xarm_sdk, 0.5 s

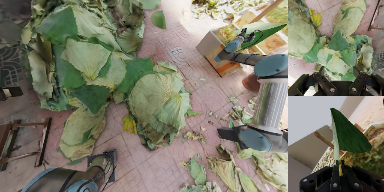R 870 -811 332, 54 -84 -12, -55 -24 -80, 11. L 376 605 615, 49 -1 -87, 3 100 1, 88. Camera 261 283 826, 27 -12 -96, -16 -98 8
right.set_servo_cartesian([870.4, -811.4, 331.6, -98.2, -35.8, -142.4])
right.set_gripper_position(106)
left.set_servo_cartesian([375.6, 604.7, 614.8, 179.6, 29.5, 178.0])
left.set_gripper_position(850)

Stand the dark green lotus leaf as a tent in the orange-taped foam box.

right.set_servo_cartesian([866.9, -801.9, 306.1, -97.7, -43.8, -139.2])
right.set_gripper_position(98)
